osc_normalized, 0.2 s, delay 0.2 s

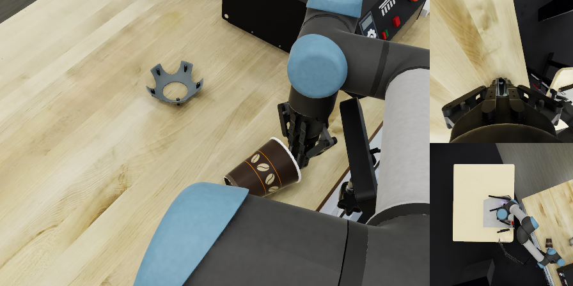R 537 -407 28, -18 20 -96, -98 -4 17, 14. Camera 145 0 773, 52 -31 -79, -51 -86 1

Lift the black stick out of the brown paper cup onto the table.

[0.063, -0.140, 0.071, -0.014, -0.051, 0.131, 1.00]
